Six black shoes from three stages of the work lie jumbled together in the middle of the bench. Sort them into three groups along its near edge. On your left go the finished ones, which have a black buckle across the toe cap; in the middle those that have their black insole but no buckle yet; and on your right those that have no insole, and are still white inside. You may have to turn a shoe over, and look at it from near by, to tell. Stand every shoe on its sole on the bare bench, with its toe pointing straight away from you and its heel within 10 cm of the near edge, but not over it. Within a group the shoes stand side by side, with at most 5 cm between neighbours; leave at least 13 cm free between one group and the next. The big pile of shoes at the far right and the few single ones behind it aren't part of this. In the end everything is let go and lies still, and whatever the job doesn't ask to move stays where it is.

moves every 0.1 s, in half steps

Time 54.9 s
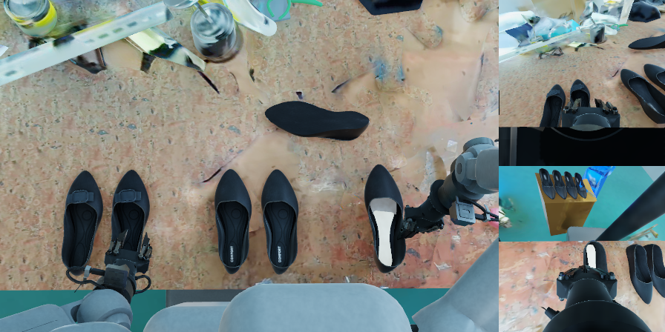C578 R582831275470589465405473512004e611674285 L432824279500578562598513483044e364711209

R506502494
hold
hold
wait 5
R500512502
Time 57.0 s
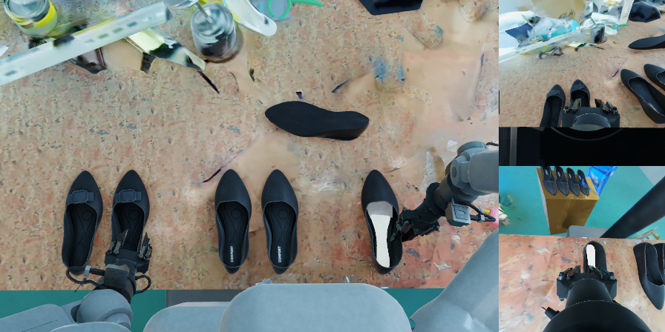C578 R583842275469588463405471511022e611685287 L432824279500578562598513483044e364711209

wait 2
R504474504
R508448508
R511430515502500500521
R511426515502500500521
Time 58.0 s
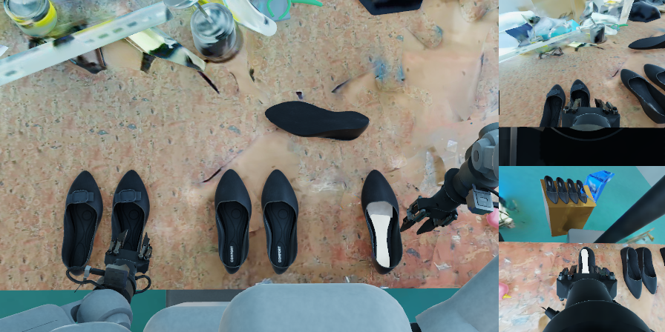C578 R585820278469588464405471510043e613666280 L432824279500578562598513483044e364711209

hold
hold
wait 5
L502500504e500504498
L509504516504502498500e504512496
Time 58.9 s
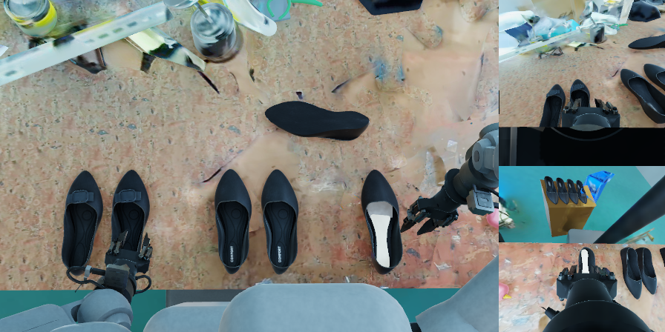C578 R585819278469588463405471510043e613666280 L432824280501578563598513483044e364712208

L518506535508506494500e506522492
L525512551512510491500e509534489
L534514566516512491500e513548489
L544518576518516491500e520560491
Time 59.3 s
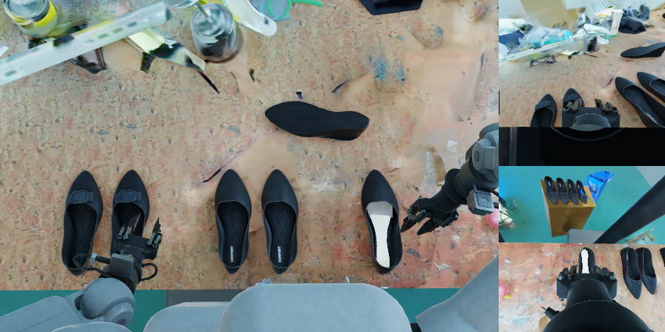C578 R585819278469588463405471510043e613666280 L440826291512572569597508475044e366720206

L557518583517520489500e524570497
L565518589519524489500e530576502
L577518594520528491500e537584512
L587520593518532491500e541590526
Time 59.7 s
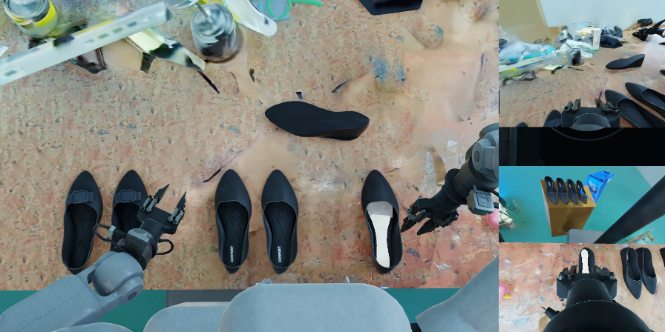C578 R585819278469588463405471510043e613666280 L457829308532561573590504457044e373735208

L599518595518536493500e548590539
L607518592518540495500e555590553
L617516588514542497500e562586567
L619514584512544501500e566578578
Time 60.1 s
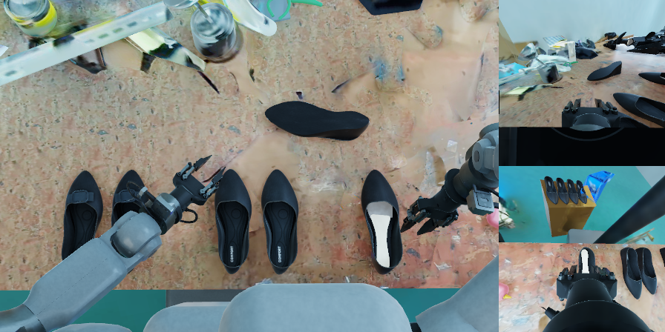C578 R585819278469588463405471510043e613666280 L482832326556551565573507432044e384753218

L622510577512546503500e571568590
L620510570508546506500e574556600
L616508562507546510500e576542606
L607504558507546514500e576530610
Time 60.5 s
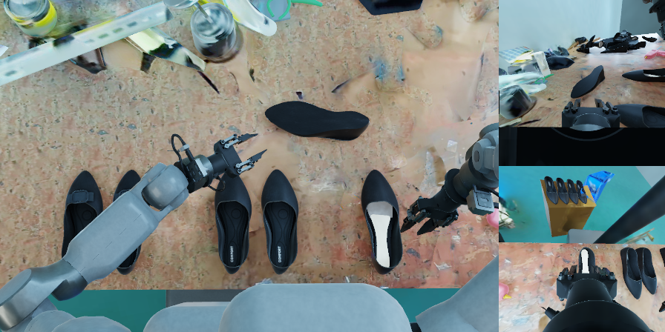C578 R585819278469588463405471510043e613666280 L509833337573551546545514412044e399764238

L595502551505544518500e574516608
L581498546503540520500e572504604
L568494540503536520500e567494596
L556492537503532520500e563486589
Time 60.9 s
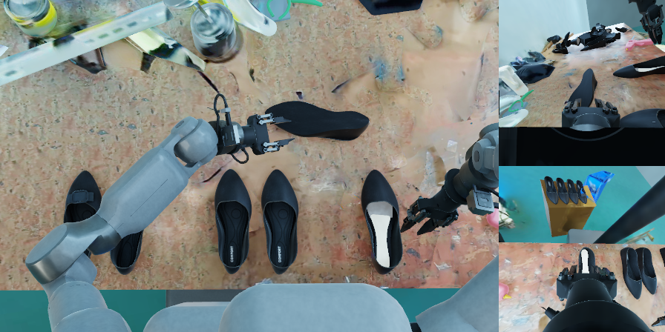C578 R585819278469588463405471510043e613666280 L526833344576560525516520403044e413765257

L542492532501528520500e556482577
L531490526501522518500e550480565
L521492523501518516500e539480552
L513494515501514512500e530484538
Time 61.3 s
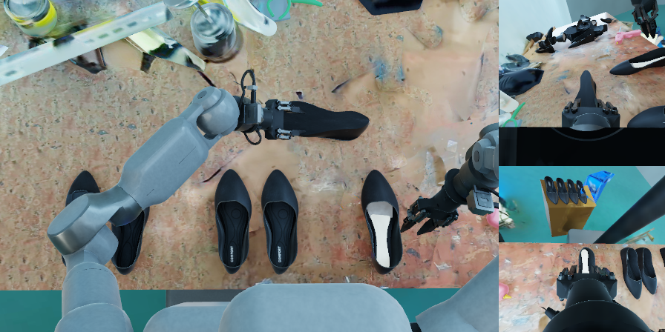C578 R585819278469588463405471510043e613666280 L533831348571569513498521402044e423762269

L505496512500506508500e517490521
L498500506e506496508
hold
hold
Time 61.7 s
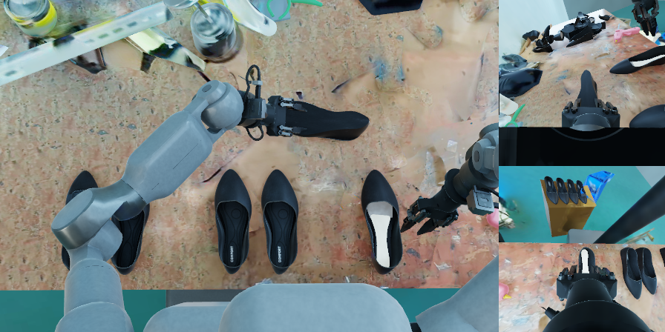C578 R585819278469588463405471510043e613666280 L533831349570571512496521402044e425761271

hold
hold
L508508504500500500540
L518518505500502500540
L524524505502502500535
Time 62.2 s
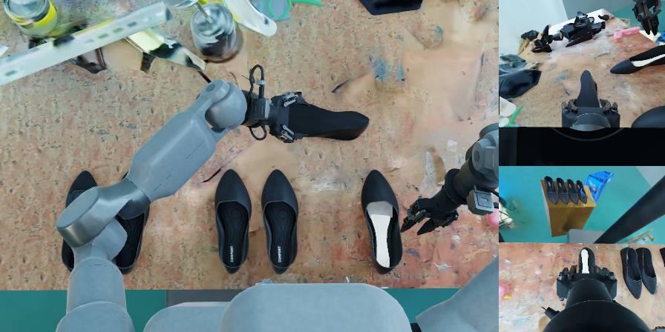C578 R585819278469588463405471510043e613666280 L536833350570570512495521402078e427761272

L522526507502500500516
L522528505500500500506
L524530505
L527534509
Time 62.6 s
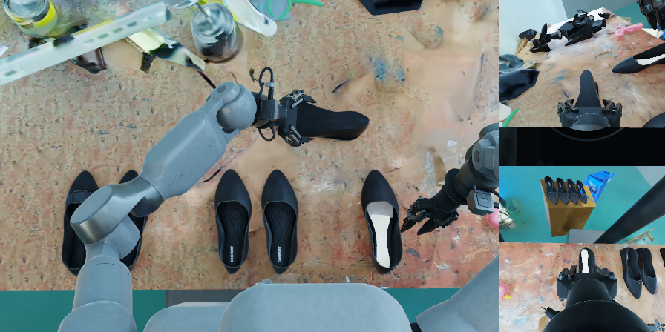C578 R585819278469588463405471510043e613666280 L541838351570570512494522403089e433762274

L531536508e533492520
L528536506e533490520
L522534507
L512520503500500502460
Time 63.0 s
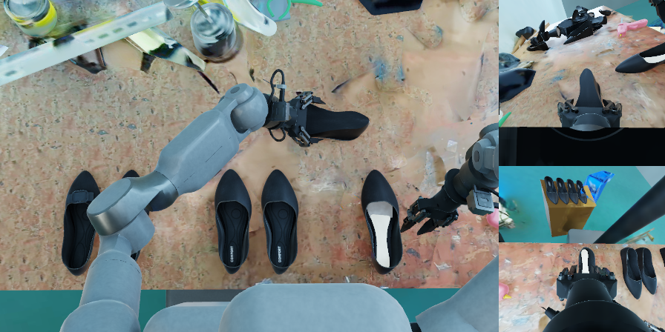C578 R585819278469588463405471510043e613666280 L547844352570570512494522403085e440761277

L502508502500500502460
L498500502500500500460
L496502502500500500460
L496502502500500500460
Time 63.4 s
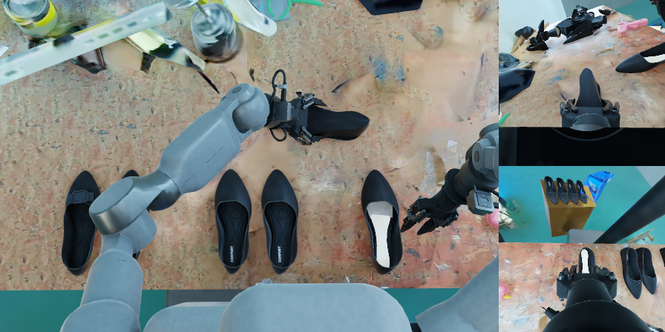C578 R585819278469588463405471510043e613666280 L547844352570570512494522403080e440760277

L498476500
L498450500
L502422502
L506408506
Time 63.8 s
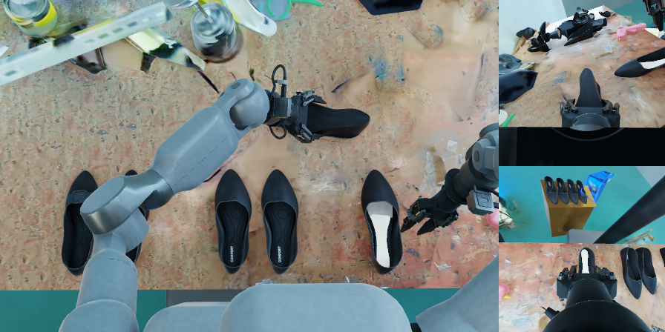C578 R585819278469588463405471510043e613666280 L546835351569571511494521402080e437759277

L506436504e475482513
L506472504e487488511
hold
hold
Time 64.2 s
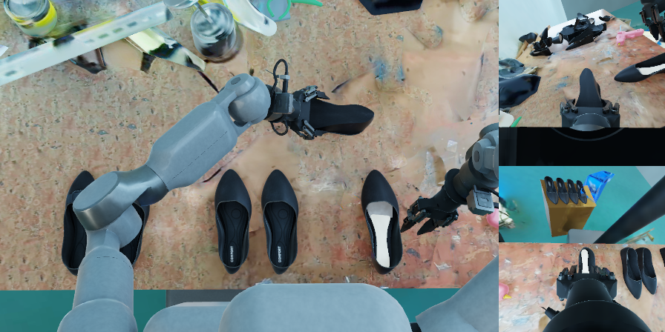C578 R585819278469588463405471510043e613666280 L547830352570571511494522403080e434757279

L500496502
L500496502
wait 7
L503490490498500494490e494506492
L516462463487498475490e480522469
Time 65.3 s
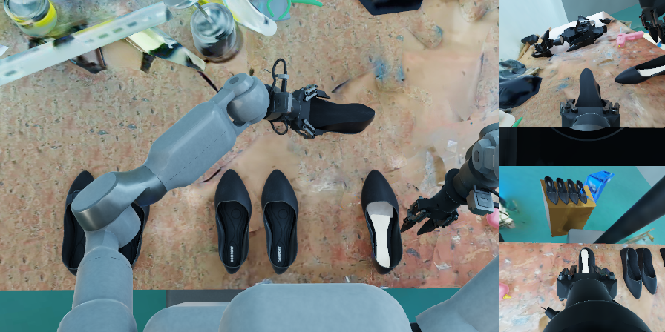C578 R585819278469588463405471510043e613666280 L548827351573567511495520402080e432758277

L520420435477496451490e465542438
L506378426472494435490e449554411
L474336435478492425490e442554391
L437310453486488425490e437546381
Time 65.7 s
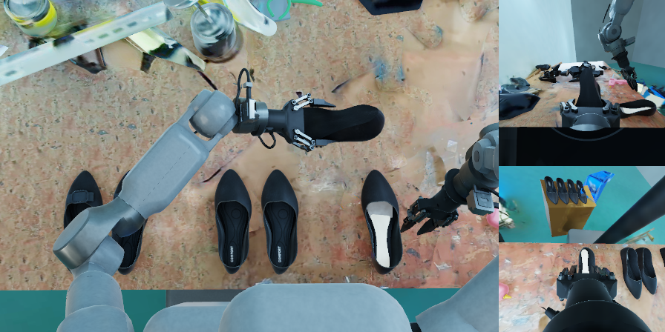C578 R585819278469588463405471510043e613666280 L547799338596529506505503400080e423767260

L402312463494486430490e439534379
L388328470503488442490e446522391
L398368472508490458490e459510412
L435418480507494476490e475504445
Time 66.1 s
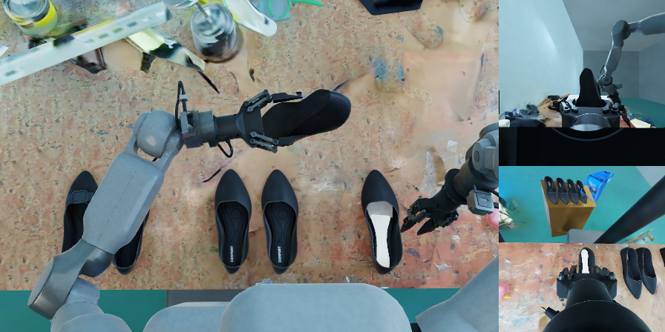C578 R585819278469588463405471510043e613666280 L527768333599492514514501401080e413771242

L473470487501498490490e491502476
L496494492
L500502496
hold
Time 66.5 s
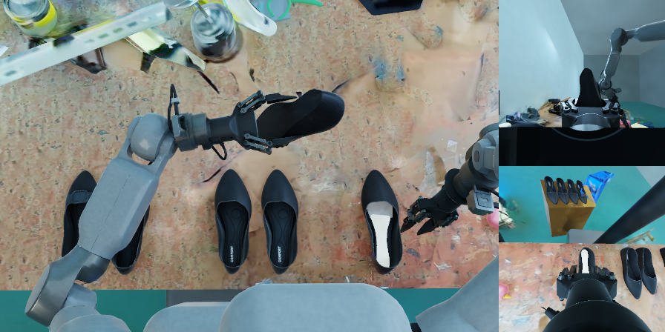C578 R585819278469588463405471510043e613666280 L526765332598489514514501401080e412771239

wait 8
R490504509502500504500e504504500
R466510530513498513500e512512495
R429516564527496525500e523524487
R395510590540492536500e533534480
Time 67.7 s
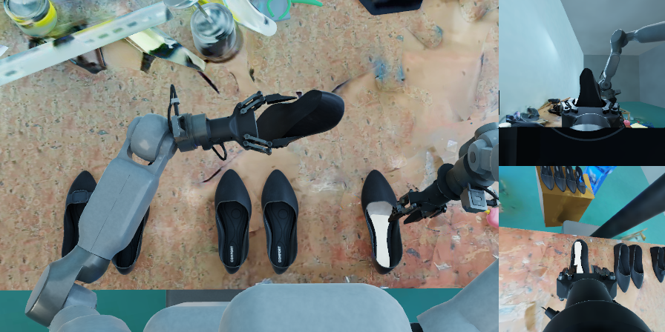C578 R576821287459588474409459502043e616669278 L526765332598489514514501401080e412771239

R366490614551490547500e543542472
R351460624557488555500e548550463
R349422628565486560500e550554455
R360386622572484562500e551554449
